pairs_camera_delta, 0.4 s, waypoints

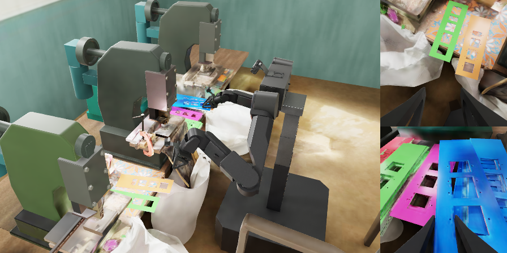R 94 -142 2273, -85 37 37, 14 -53 84, 27. L -71 169 1529, -53 73 43, -10 -55 83, 47. Camera 1246, 0 -83 -56

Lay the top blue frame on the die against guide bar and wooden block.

R: position x=+76 y=-14 z=-142 rotation rx=+1.3 ry=-19.6 rz=-11.5 grip=-27 | L: position x=+0 y=+0 z=+0 grip=+1
